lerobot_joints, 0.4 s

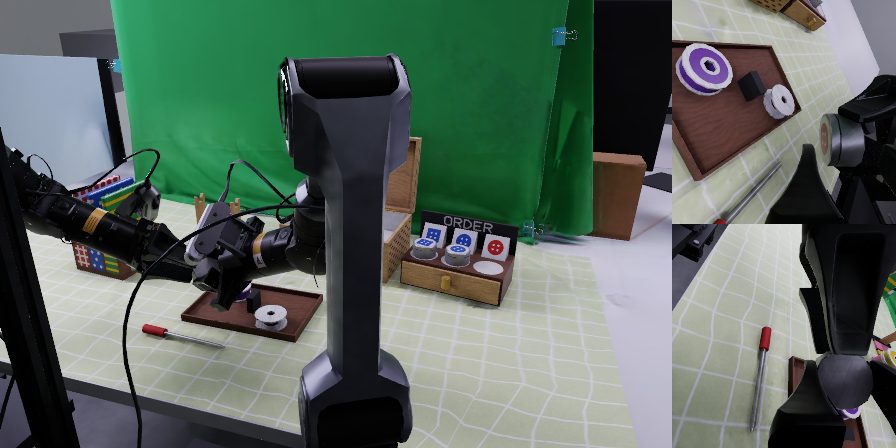R joints 32 91 -30 -64 -44 -2, 224 0 119, 23 86 -45, 86 4 51, 42. L joints -28 87 -24 64 -44 -87, 220 32 121, 29 -85 -44, -43 -52 74, 50. Camera -370 -413 490, 87 31 -39, 34 -94 0
{"right_j1.pos": 32.1, "right_j2.pos": 91.2, "right_j3.pos": -29.8, "right_j4.pos": -64.2, "right_j5.pos": -44.3, "right_j6.pos": -1.5, "right_grip.pos": 42, "left_j1.pos": -27.6, "left_j2.pos": 86.6, "left_j3.pos": -24.2, "left_j4.pos": 63.9, "left_j5.pos": -43.9, "left_j6.pos": -87.2, "left_grip.pos": 50}

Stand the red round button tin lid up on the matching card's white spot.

{"right_j1.pos": 32.1, "right_j2.pos": 91.2, "right_j3.pos": -29.8, "right_j4.pos": -64.2, "right_j5.pos": -44.3, "right_j6.pos": -1.5, "right_grip.pos": 0, "left_j1.pos": -29.9, "left_j2.pos": 88.8, "left_j3.pos": -25.4, "left_j4.pos": 59.6, "left_j5.pos": -42.5, "left_j6.pos": -84.5, "left_grip.pos": 49}
